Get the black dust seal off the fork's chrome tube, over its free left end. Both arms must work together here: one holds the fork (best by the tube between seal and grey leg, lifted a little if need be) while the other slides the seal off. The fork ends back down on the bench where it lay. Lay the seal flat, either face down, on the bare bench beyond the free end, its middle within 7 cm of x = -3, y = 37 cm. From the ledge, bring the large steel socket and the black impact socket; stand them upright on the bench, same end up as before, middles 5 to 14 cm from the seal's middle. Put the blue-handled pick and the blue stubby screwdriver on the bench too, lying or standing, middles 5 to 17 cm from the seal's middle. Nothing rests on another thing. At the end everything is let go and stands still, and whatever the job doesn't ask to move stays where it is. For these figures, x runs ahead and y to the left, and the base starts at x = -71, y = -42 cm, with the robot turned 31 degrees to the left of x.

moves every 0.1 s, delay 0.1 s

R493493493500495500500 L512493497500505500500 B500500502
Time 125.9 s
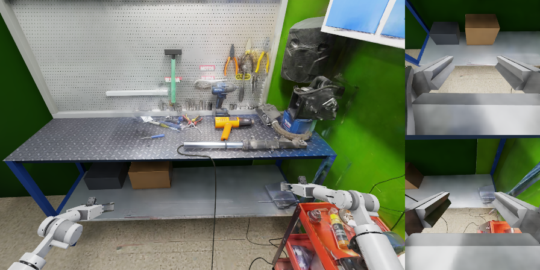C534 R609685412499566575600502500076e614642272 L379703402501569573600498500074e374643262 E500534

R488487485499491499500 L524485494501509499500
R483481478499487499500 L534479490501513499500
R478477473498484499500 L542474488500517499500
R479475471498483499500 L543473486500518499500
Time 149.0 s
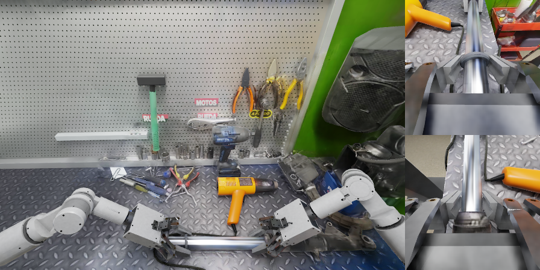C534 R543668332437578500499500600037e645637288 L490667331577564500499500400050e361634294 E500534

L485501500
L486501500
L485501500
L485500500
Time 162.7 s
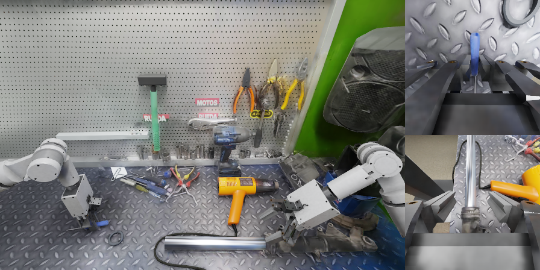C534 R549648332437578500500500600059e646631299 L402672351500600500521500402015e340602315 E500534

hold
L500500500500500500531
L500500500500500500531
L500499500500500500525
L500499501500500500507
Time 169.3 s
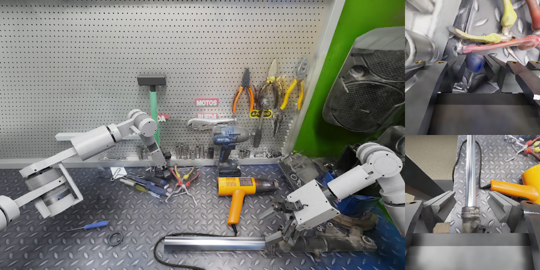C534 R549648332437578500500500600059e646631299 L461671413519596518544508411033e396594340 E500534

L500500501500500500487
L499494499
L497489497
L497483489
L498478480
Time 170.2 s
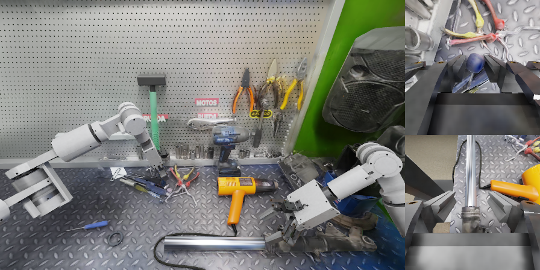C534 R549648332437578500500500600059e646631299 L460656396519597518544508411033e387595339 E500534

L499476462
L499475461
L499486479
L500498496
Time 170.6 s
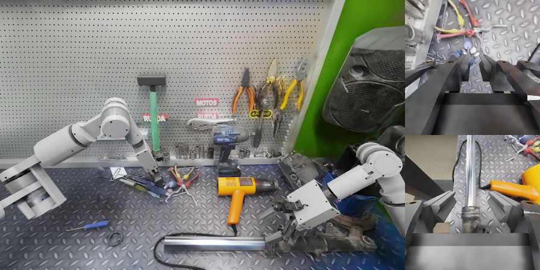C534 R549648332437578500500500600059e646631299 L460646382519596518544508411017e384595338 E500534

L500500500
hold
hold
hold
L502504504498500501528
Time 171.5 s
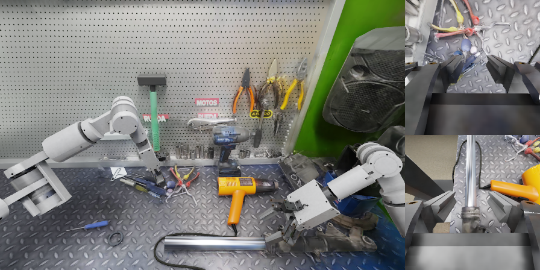C534 R549648332437578500500500600059e646631299 L461650386515598513543506410044e389593340 E500534

L505507509497501502500
L505507509496501503500
L505507508496501503500
L505506508497501502500
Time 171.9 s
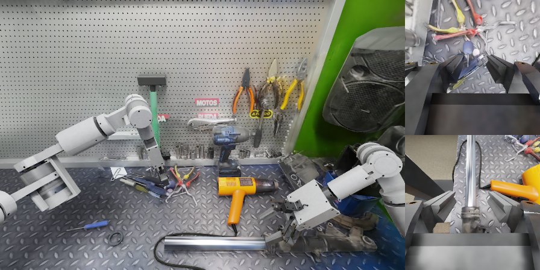C534 R549648332437578500500500600059e646631299 L463654390511599508541503409044e395590341 E500534

L504506507498501502500
L504505506498501502500
L503503504
L502503503
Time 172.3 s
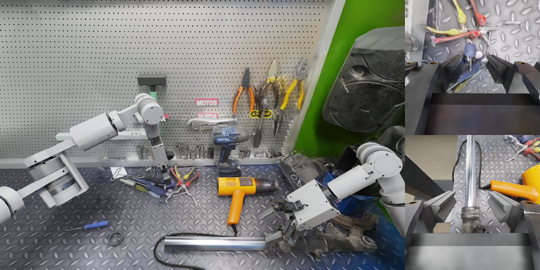C534 R549648332437578500500500600059e646631299 L464656392509600505540501408044e401587342 E500534

L502505503499500501500
L502505503498500501500
L502504503498501501500
L501504503
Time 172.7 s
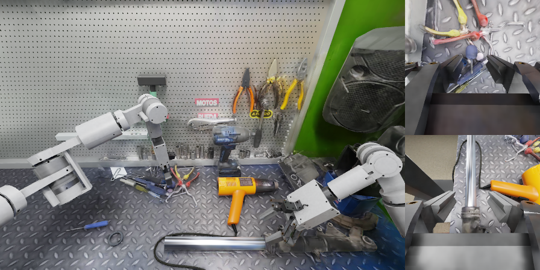C534 R549648332437578500500500600059e646631299 L465658394507600502539499408044e404586342 E500534

L502504502
L502504502499500501500
L501503502
L501502502
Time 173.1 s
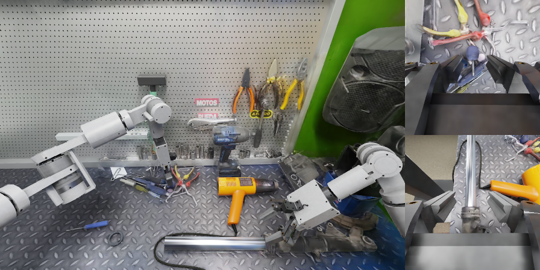C534 R549648332437578500500500600059e646631299 L465660395506600501539499408044e407585342 E500534

L501503502499500501500
L502503502
L502502501
L501502501
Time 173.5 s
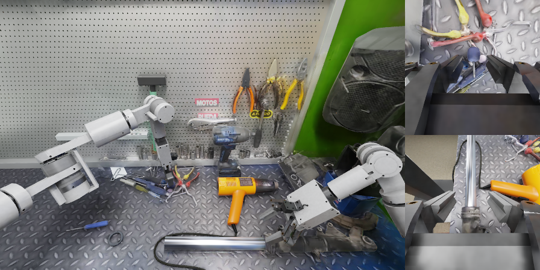C534 R549648332437578500500500600059e646631299 L465661395505600500539498408044e410584342 E500534

L501503502499501500500
L501503502
L501502501499500501500
L501502501
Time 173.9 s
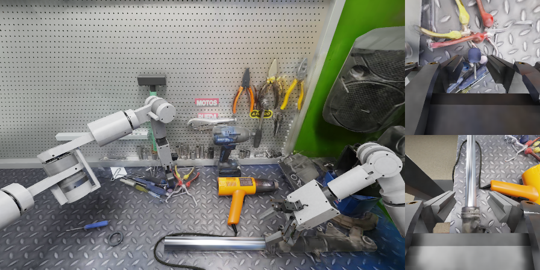C534 R549648332437578500500500600059e646631299 L465662396504600499539497408044e412583342 E500534

L502502502
L501502501
hold
hold
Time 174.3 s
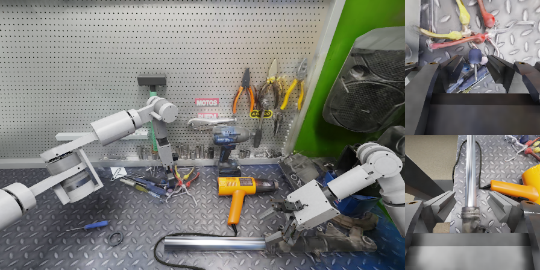C534 R549648332437578500500500600059e646631299 L466662396504600499539497408044e413582342 E500534

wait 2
L500501500
L501503500
L501504500
L500502500
L500502500
L501503500
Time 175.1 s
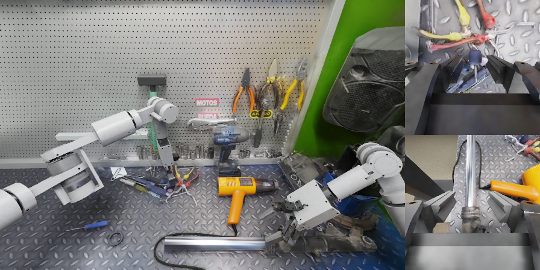C534 R549648332437578500500500600059e646631299 L466663397505600499539497408044e414583341 E500534

L501504500
L500504499
L500504499
L500503500499500501500e505498499
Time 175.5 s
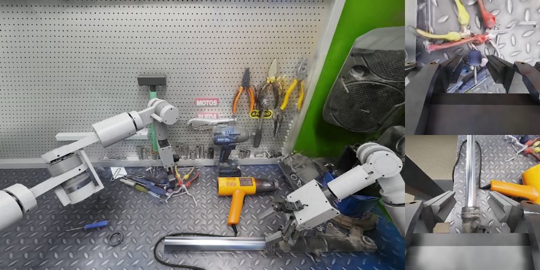C534 R549648332437578500500500600059e646631299 L467665396505600499539497408044e414583341 E500534

L500502500e505498499
L502502500
L501503500
L501503499
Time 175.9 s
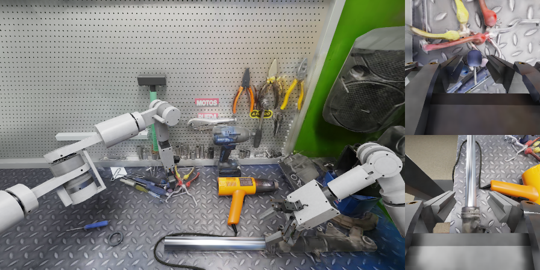C534 R549648332437578500500500600059e646631299 L467666396504600498539497408044e416583341 E500534

L501504500
L500503500
L500502500
L500503500
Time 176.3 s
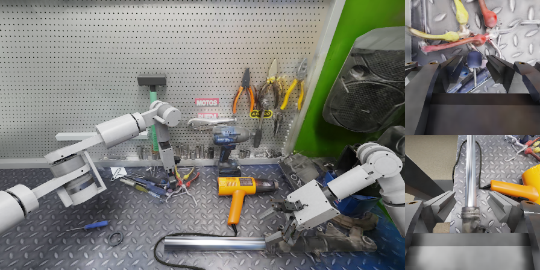C534 R549648332437578500500500600059e646631299 L467667396504600498539497408044e416583341 E500534

L500504500
L500504500
L500502499
L500502499
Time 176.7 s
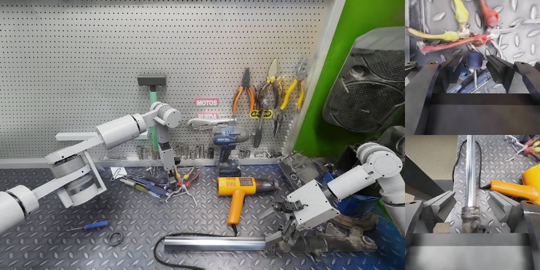C534 R549648332437578500500500600059e646631299 L467668396504600498539497408044e416584340 E500534

L500503500
L500504500
L500504500
L500502500
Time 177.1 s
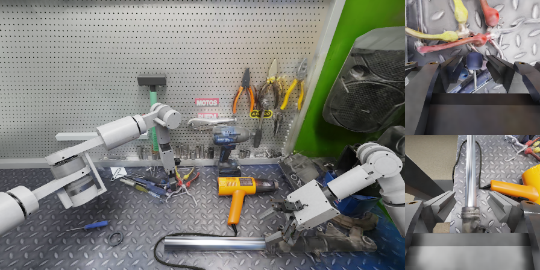C534 R549648332437578500500500600059e646631299 L467669396504600498539497408044e417584340 E500534

hold
hold
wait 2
L500501500500501500475
L500501501500501500475
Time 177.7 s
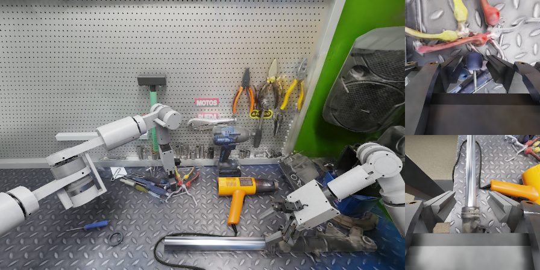C534 R549648332437578500500500600059e646631299 L467669396504600498538497408037e417584340 E500534

L500501501500500500483
L500501500500500500489
L500495500500500500489
L500490500500500500489
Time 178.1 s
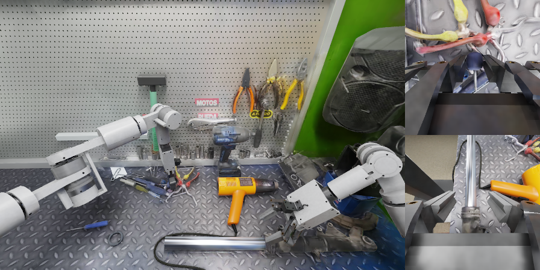C534 R549648332437578500500500600059e646631299 L467669396503600498538497408031e417584340 E500534

L499485499
L499481498
L495480487503500494490
L492479477505500488490
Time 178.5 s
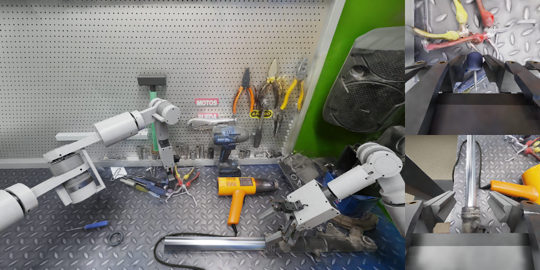C534 R549648332437578500500500600059e646631299 L469661394508600500538497408031e408586341 E500534

L485480471505501486490
L483480469506500485490
L485479467507500485490
L486479466506501486490
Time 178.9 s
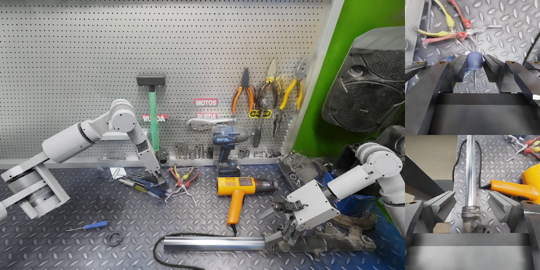C534 R549648332437578500500500600059e646631300 L462651380530595509537498407031e381597337 E500534

L490490481503501492490
L496500496
hold
hold
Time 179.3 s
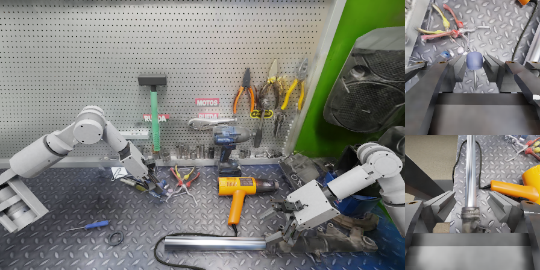C534 R549648332437578500500500600059e646631299 L460649375536592512537497407031e370603332 E500534

hold
L491506501500496500490e494506495
L467521504499485500490e478521480
L439537504498474500490e461534461
L417543500498468500490e449537446
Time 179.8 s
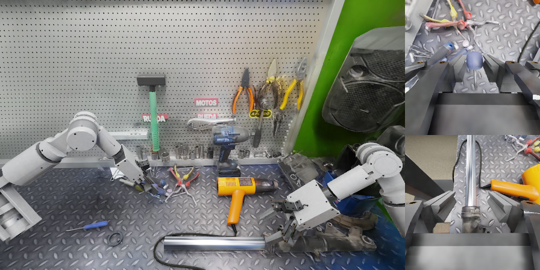C534 R549648332437578500500500600059e646631299 L447656377534592519556496417031e362609323 E500534

L407539495500467501490e447531440
L416528493501471502490e455520445
L445516493501482502490e472510464
L478507496500494501490e489503486
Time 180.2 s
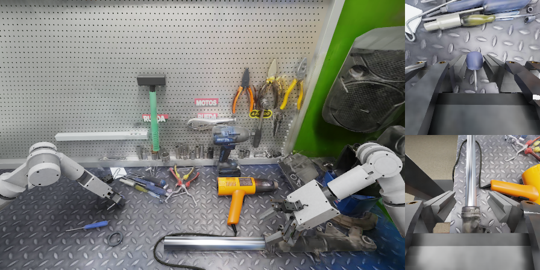C534 R549648332437578500499500600059e646631300 L413668374521593531585498447031e346619304 E500534

L496502499
hold
hold
hold
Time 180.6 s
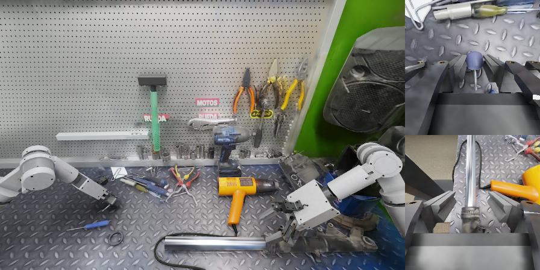C534 R549648332437578500500500600059e646631299 L413668374522592531585498448031e344620302 E500534

hold
L500502500
L500503500
L500503500
L500504500
L500504500
L500503500
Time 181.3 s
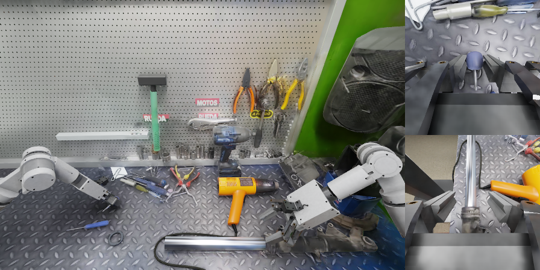C534 R549648332437578500500500600059e646631299 L413669374522592532585498448031e344620301 E500534

L500503500
L500503500
L500504500
L500504500
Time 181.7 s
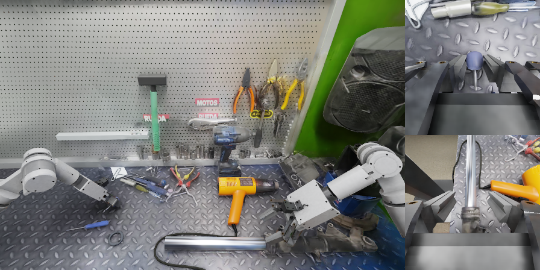C534 R549648332437578500500500600059e646631299 L413670375522592532585498448031e344620301 E500534

L500500500
L500500500
L500501500
L500499500
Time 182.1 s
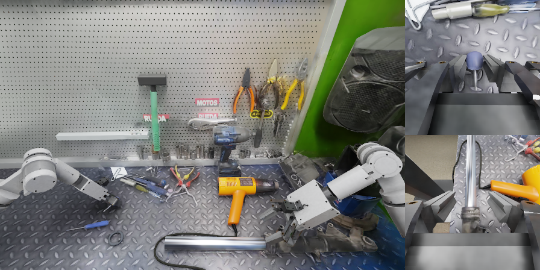C534 R549648332437578500500500600059e646631299 L413670375522592532585498448031e344620301 E500534

L500498499
hold
hold
hold
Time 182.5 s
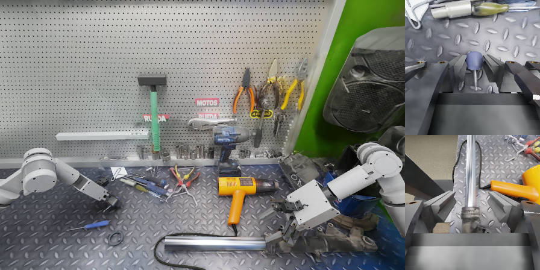C534 R549648332437578500500500600059e646631299 L413670375522592532585498447031e344620301 E500534

hold
L500500500500500500522
L500500500500500500522
L500499500500500500517
hold
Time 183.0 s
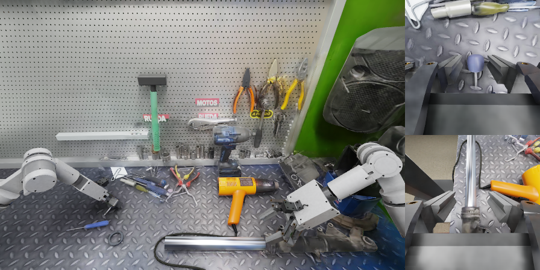C534 R549648332437578500500500600059e646631299 L413670374522592531585498447051e344620301 E500534

L499491499
L497483497
L504476504503497499500
L511472511505495499500
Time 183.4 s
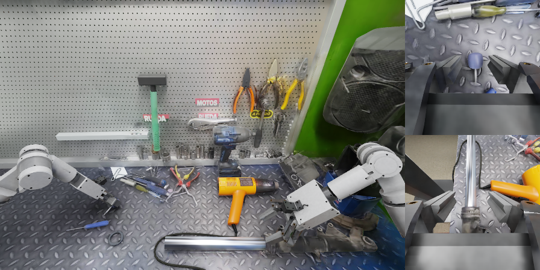C534 R549648332437578500500500600059e646631299 L413664374521592533586498450051e346619304 E500534

L520470522508492499500
L527469531510489499500
L530468533511489499500e542503525
L531467533511489499500e544502524
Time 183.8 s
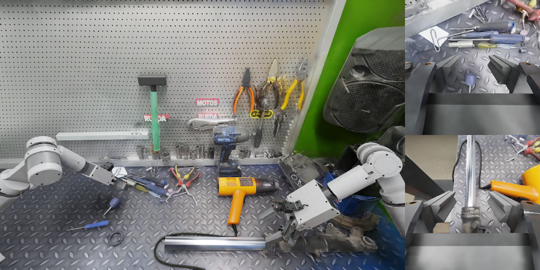C534 R549648332437578500500500600059e646631299 L423651386517586548593503463051e357618313 E500534

L531467533511489498500
L530467533511489498500
L530468533511488499500
L531467533511488499500
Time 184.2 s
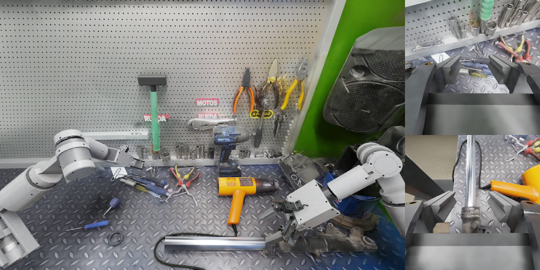C534 R549648332437578500500500600059e646631299 L435637400508576564598505482051e373617322 E500534

L518481518506494499500
L505494504
hold
hold
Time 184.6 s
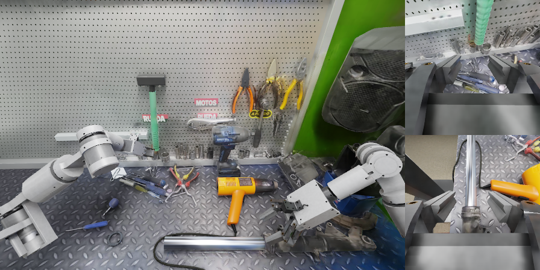C534 R549648332437578500500500600059e646631299 L440632405505573569599505488051e382615326 E500534

hold
L502503502e501500500
L508511506501496500500e506499501
L515521512501492500500e513498503
L520529516502490500500e519498504
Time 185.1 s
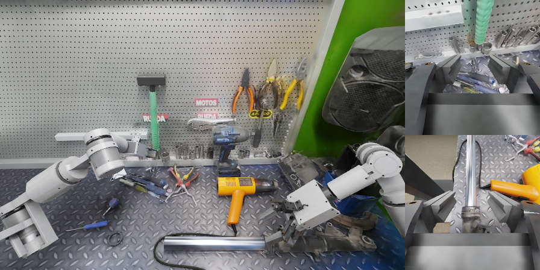C534 R549648332437578500500500600059e646631299 L443637408500572569600505495051e384614326 E500534

L522532520505488500500e522497503
L522533522508488500500e525497503
L521530523510490501500e525497502
L518524524511492501500e526496502
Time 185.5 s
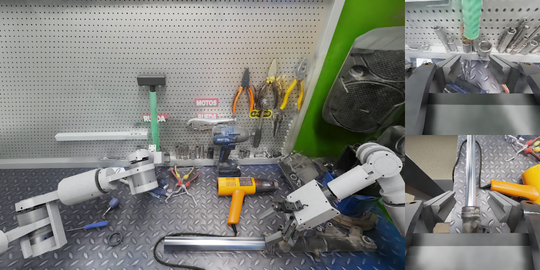C534 R549648332437578500500500600059e646631299 L452652417487564576599504514051e394613328 E500534

L516517522512493500500e524496501
L514512519512495500500e521496500
L511507515509498500500e516498500
L506502510505499501500e509499500
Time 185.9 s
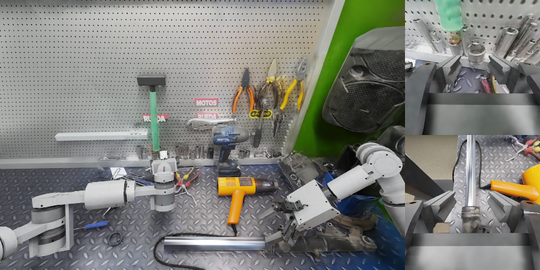C534 R549648332437578500500500600059e646631299 L457657426481551584598501522051e402612328 E500534

L502501504e504499500
hold
hold
hold
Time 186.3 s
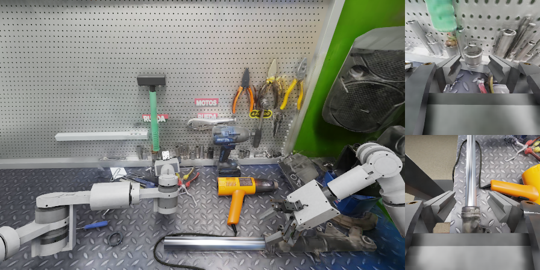C534 R549648332437578500500500600059e646631299 L458657427480550585597501523051e404612328 E500534

hold
L500501501
L500501501
L499502502
L499502502
L499502502
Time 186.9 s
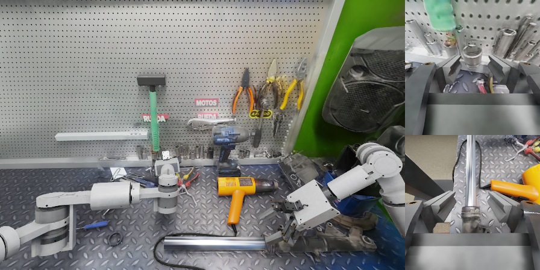C534 R549648332437578500500500600059e646631299 L458658427480549585597501522051e404612328 E500534

L499503502501500499500
L499502502
L499503502
L498503503
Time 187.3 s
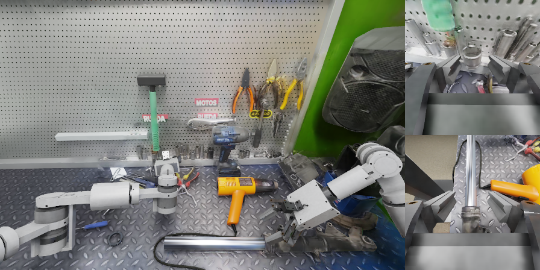C534 R549648332437578500500500600059e646631299 L458658428481549585597499522051e404612328 E500534

L498502502
L499502502
L499503502
L499503502
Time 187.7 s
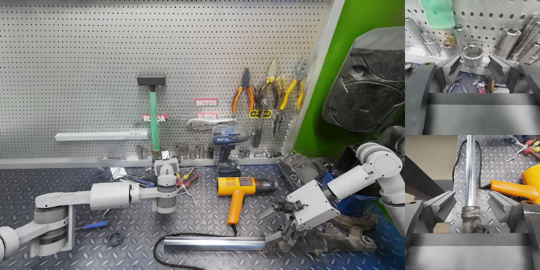C534 R549648332437578500500500600059e646631299 L457659429481549585597499522051e404612328 E500534

L499503503
L499502503
L499502502
L500502502
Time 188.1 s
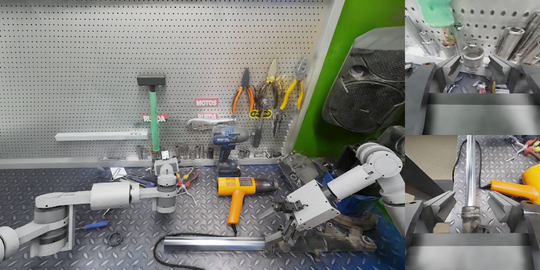C534 R549648332437578500500500600059e646631299 L457660430481549585597499522051e404612328 E500534

L500502503
L499502503
L499503503
L500503503
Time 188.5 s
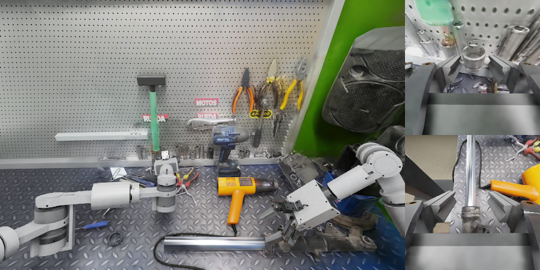C534 R549648332437578500500500600059e646631299 L456661432480549585597500522051e404612328 E500534

L500502502
hold
hold
hold
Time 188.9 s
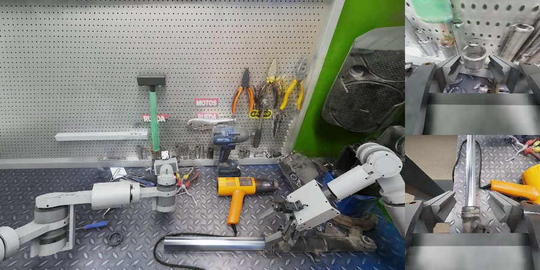C534 R549648332437578500500500600059e646631299 L456661432480549585597500523051e404612328 E500534

hold
L500500500500501500476
L500500500500501500476
L498501501500500500484
L500501500500500500487
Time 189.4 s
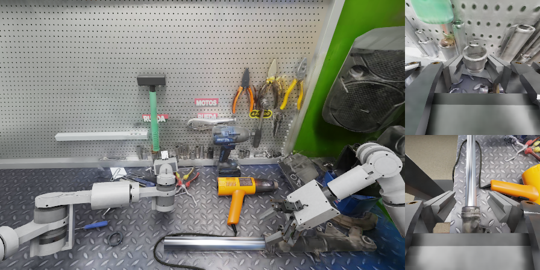C534 R549648332437578500500500600059e646631299 L456661432481549585597500522040e404612328 E500534

L501500500500500500487
L500500500500500500487
L500500500
L500499499
L500498499
L500498499
L499495493
L499492487
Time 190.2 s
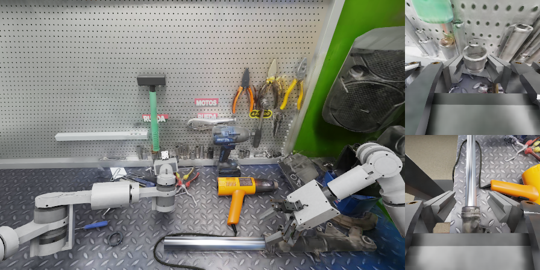C534 R549648332437578500500500600059e646631299 L456660431481549585597499522040e403612328 E500534

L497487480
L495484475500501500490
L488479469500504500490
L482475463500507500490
